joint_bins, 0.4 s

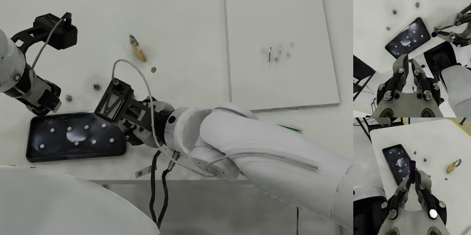R joints -48 -55 9 -93 -52 -7 6, 393 74 89, 35 85 -40, 93 -34 10, 12. L joints 31 -39 -21 -115 21 32 -82, 374 171 157, 15 -8 -99, -47 -88 0, 7. Camera 3 -215 860, 44 21 -87, 12 -98 -17

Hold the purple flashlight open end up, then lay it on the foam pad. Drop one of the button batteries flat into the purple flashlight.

108 110 130 158 119 136 73 0 113 112 144 138 125 138 131 0
